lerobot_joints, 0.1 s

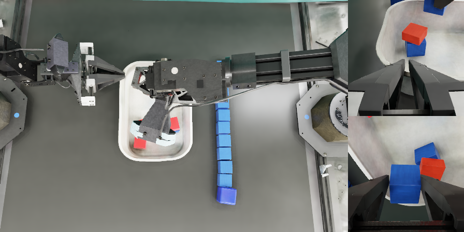R joints -1 25 -7 -13 75 -73, 52 -15 99, 21 -6 -98, 25 97 -1, 29. L joints 27 15 69 22 -70 -3, 97 118 75, 10 -97 -24, -99 -11 1, 0. Camera -137 -4 677, 21 -3 -98, 1 -100 4
{"right_j1.pos": -1.3, "right_j2.pos": 24.9, "right_j3.pos": -6.7, "right_j4.pos": -12.5, "right_j5.pos": 75.3, "right_j6.pos": -72.9, "right_grip.pos": 52, "left_j1.pos": 27.2, "left_j2.pos": 14.6, "left_j3.pos": 68.9, "left_j4.pos": 22.3, "left_j5.pos": -70.4, "left_j6.pos": -3.4, "left_grip.pos": 0}

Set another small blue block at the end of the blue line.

{"right_j1.pos": -7.7, "right_j2.pos": 14.3, "right_j3.pos": 6.6, "right_j4.pos": -13.2, "right_j5.pos": 69.9, "right_j6.pos": -83.1, "right_grip.pos": 32, "left_j1.pos": 27.1, "left_j2.pos": 15.1, "left_j3.pos": 68.7, "left_j4.pos": 22.9, "left_j5.pos": -69.6, "left_j6.pos": -3.4, "left_grip.pos": 0}
